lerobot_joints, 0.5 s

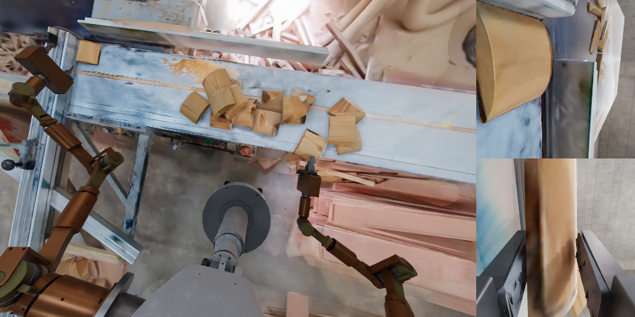R joints 110 -69 -140 -105 -63 62 4, 529 -283 17, 100 7 0, 0 -1 100, 21. L joints 42 71 -143 -67 -13 59 -54, 752 893 112, 85 22 -48, 49 1 87, 84. Base. Head 12 46. Camera 468 -28 762, 0 8 -100, 20 -98 -8
{"right_j1.pos": 110.0, "right_j2.pos": -68.9, "right_j3.pos": -140.5, "right_j4.pos": -104.6, "right_j5.pos": -62.9, "right_j6.pos": 62.4, "right_j7.pos": 4.5, "right_grip.pos": 25, "left_j1.pos": 41.9, "left_j2.pos": 71.3, "left_j3.pos": -142.9, "left_j4.pos": -67.2, "left_j5.pos": -12.7, "left_j6.pos": 58.6, "left_j7.pos": -54.0, "left_grip.pos": 100, "forward.pos": 0.0, "left.pos": 0.0, "turn_left.pos": 0.0, "pan.pos": 12.1, "tilt.pos": 46.1}

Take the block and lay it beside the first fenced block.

{"right_j1.pos": 110.0, "right_j2.pos": -68.9, "right_j3.pos": -140.5, "right_j4.pos": -104.6, "right_j5.pos": -62.9, "right_j6.pos": 62.4, "right_j7.pos": 4.5, "right_grip.pos": 15, "left_j1.pos": 41.9, "left_j2.pos": 71.3, "left_j3.pos": -142.9, "left_j4.pos": -67.2, "left_j5.pos": -12.7, "left_j6.pos": 58.6, "left_j7.pos": -54.0, "left_grip.pos": 100, "forward.pos": 0.0, "left.pos": 0.0, "turn_left.pos": 0.0, "pan.pos": 12.0, "tilt.pos": 46.0}
